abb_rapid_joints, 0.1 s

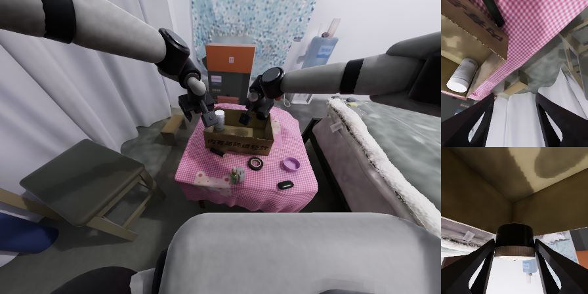R joints -84 30 -80 -89 -35 14 -78, 598 -125 136, 40 -41 -82, 71 70 1, 54. L joints -114 41 -105 -94 -5 -12 -56, 502 153 181, 32 18 -93, -53 85 -2, 57. Torso joints 160. Base. Camera 65 59 461, 70 1 -72, 0 -100 -1
T_ROB_R: MoveAbsJ [-83.7,30.4,-80.3,-89.0,-35.2,14.2,-78.4], vmax, fine, tool0;
T_ROB_R: g_MoveTo 54.3;
T_ROB_L: MoveAbsJ [-113.9,41.2,-104.7,-93.9,-5.2,-11.7,-56.4], vmax, fine, tool0;
T_ROB_L: g_MoveTo 57.4;
Set_torso [160.0];
Set_base [0.0,0.0,0.0];

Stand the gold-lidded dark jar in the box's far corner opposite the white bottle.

T_ROB_R: MoveAbsJ [-80.9,26.8,-81.0,-85.9,-36.3,19.1,-79.7], vmax, fine, tool0;
T_ROB_R: g_MoveTo 14.1;
T_ROB_L: g_MoveTo 58.1;
